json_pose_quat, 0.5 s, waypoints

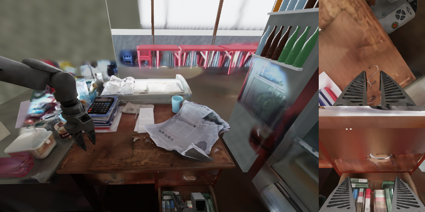R 328 -117 -135, 78 1 -62, 1 -100 0, 119. L 473 360 47, 1 0 -100, -83 56 -1, 37. Base. Camera 44 25 551, 84 -1 -54, -1 -100 1
{"right": {"position": [0.328, -0.117, -0.135], "rotation": [0.001, -0.900, -0.004, -0.436], "gripper": 0.119}, "left": {"position": [0.473, 0.360, 0.047], "rotation": [0.002, -0.471, 0.882, -0.003], "gripper": 0.037}, "base": [0.000, 0.000, 0.000]}

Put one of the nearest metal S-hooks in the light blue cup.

{"right": {"rotation": [0.002, -0.900, -0.003, -0.435]}, "left": {"position": [0.465, 0.355, 0.015], "rotation": [-0.002, -0.470, 0.883, -0.001], "gripper": 0.039}}
